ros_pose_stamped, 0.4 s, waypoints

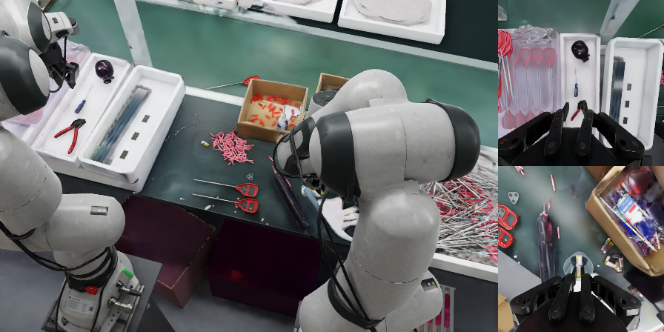R 396 -188 53, -9 -11 -99, 72 -70 1, 13. L 438 574 229, 10 1 -100, -2 -100 -1, 37. Camera -240 -148 1151, 51 14 -85, 26 -96 0
right_pose: {position: {x: 0.3955, y: -0.1882, z: 0.0533}, orientation: {x: 0.919, y: 0.388, z: -0.061, w: 0.032}}
right_gripper: {position: 0.0131}
left_pose: {position: {x: 0.4379, y: 0.5738, z: 0.2293}, orientation: {x: -0.999, y: 0.008, z: -0.049, w: 0.003}}
left_gripper: {position: 0.0369}

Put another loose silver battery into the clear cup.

right_pose: {position: {x: 0.3998, y: -0.1824, z: 0.0381}, orientation: {x: 0.921, y: 0.384, z: -0.061, w: 0.025}}
right_gripper: {position: 0.0002}
left_pose: {position: {x: 0.4379, y: 0.5738, z: 0.2294}, orientation: {x: -0.999, y: 0.008, z: -0.048, w: 0.003}}
left_gripper: {position: 0.0362}
